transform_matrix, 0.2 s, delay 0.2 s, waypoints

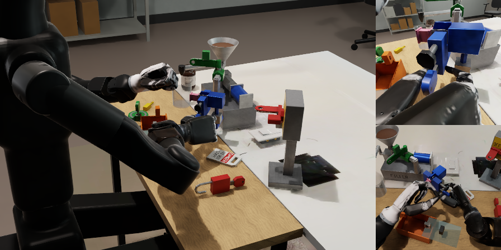R 471 19 97, 42 88 -23, 90 -44 -5, 22, tips 14 89 169, 14 129 188, 6 91 124, -9 97 116, -31 110 118. L 358 21 226, -13 -99 7, 85 -7 51, 0, tips -10 105 160, -12 135 165, -3 111 116, 11 112 111, 34 113 109. Camera -107 -1126 768, 37 79 -48, 91 -42 0
right matrix: 0.146 0.897 0.417 0.471 0.187 -0.439 0.879 0.019 0.971 -0.050 -0.232 0.097; gripper: 0.022; thumb: 0.014 0.089 0.169; index: 0.014 0.129 0.188; middle: 0.006 0.091 0.124; ring: -0.009 0.097 0.116; little: -0.031 0.110 0.118
left matrix: 0.504 0.854 -0.128 0.358 -0.125 -0.074 -0.989 0.021 -0.855 0.514 0.069 0.226; gripper: 0.000; thumb: -0.010 0.105 0.160; index: -0.012 0.135 0.165; middle: -0.003 0.111 0.116; ring: 0.011 0.112 0.111; little: 0.034 0.113 0.109

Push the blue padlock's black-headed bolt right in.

right matrix: 0.143 0.900 0.411 0.471 0.191 -0.433 0.881 0.019 0.971 -0.047 -0.234 0.097; gripper: 0.000; index: 0.014 0.128 0.188
left matrix: 0.649 0.754 -0.098 0.369 0.083 -0.199 -0.977 0.011 -0.756 0.626 -0.192 0.206
